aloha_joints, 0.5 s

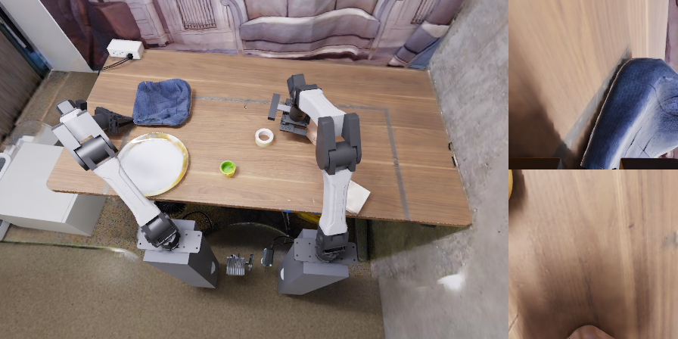R joints 15 124 97 -46 5 -67, 467 -186 37, 31 -1 -95, 94 -16 30, 74. L joints 46 136 99 -29 54 -29, 434 482 35, 75 -39 -53, 48 -24 85, 9. Camera -196 -18 897, 47 1 -88, 7 -100 2
[0.803, 2.367, 1.724, -0.510, 0.947, -0.507, 0.12, 0.255, 2.161, 1.700, -0.807, 0.082, -1.169, 1.00]

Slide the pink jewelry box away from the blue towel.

[0.626, 2.428, 1.825, -0.398, 0.889, -0.702, 0.00, 0.139, 2.122, 1.645, -0.826, 0.060, -1.172, 1.00]
